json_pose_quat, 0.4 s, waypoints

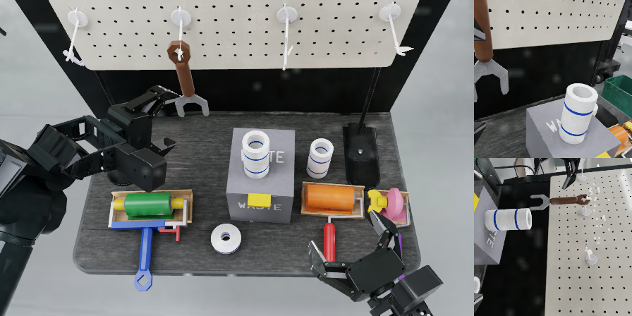R 402 -126 239, 89 46 1, 46 -89 -2, 107. L 578 148 288, 63 -59 -50, -47 21 -86, 86. Camera 145 -1 865, 52 5 -85, 1 -100 -5
{"right": {"position": [0.402, -0.126, 0.239], "rotation": [0.175, -0.685, -0.158, -0.690], "gripper": 0.107}, "left": {"position": [0.578, 0.148, 0.288], "rotation": [0.161, -0.409, 0.762, -0.475], "gripper": 0.086}}

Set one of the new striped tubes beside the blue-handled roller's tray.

{"left": {"position": [0.551, 0.092, 0.278], "rotation": [0.273, -0.239, 0.875, -0.320], "gripper": 0.078}}
